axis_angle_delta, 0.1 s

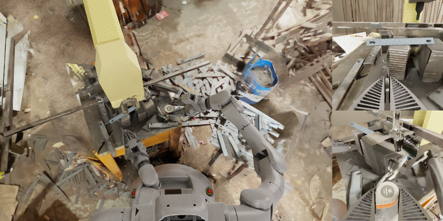R 546 7 49, 16 75 -64, 98 -21 0, 51. L 420 244 37, 80 43 -42, 47 -88 0, 8. Camera 28 34 1241, 39 0 -92, -2 -100 0

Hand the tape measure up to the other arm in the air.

right position: 0.0 0.0 0.0; rotation: -0.09 0.61 -0.78 0.1; gripper: 4.5
left position: -0.1 0.1 0.4; rotation: 0.18 0.89 -0.41 0.3; gripper: 0.2
